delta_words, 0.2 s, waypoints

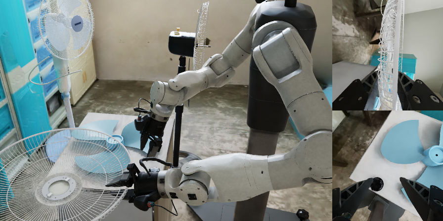R -74 766 979, -33 94 -13, -36 1 93, 72. L -154 672 694, -93 30 23, -29 -96 6, 25. Camera 845, 0 51 86, 100 0 0

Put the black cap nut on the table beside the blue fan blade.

R right 22 up 3 near 25 tipaway 1 ccw 7 close 1 L right 0 tipaway 0 close 25
